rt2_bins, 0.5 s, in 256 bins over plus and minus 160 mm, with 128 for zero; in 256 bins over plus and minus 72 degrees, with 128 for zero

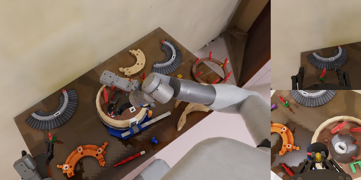R 418 -91 202, 47 35 -81, 50 -86 -9, 12. L 469 216 213, 96 -15 -25, -16 -99 -1, 72. Camera 130 48 901, 37 -31 -88, -65 -76 0

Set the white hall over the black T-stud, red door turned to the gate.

0 154 100 111 117 144 75 255 128 128 128 128 128 128 0
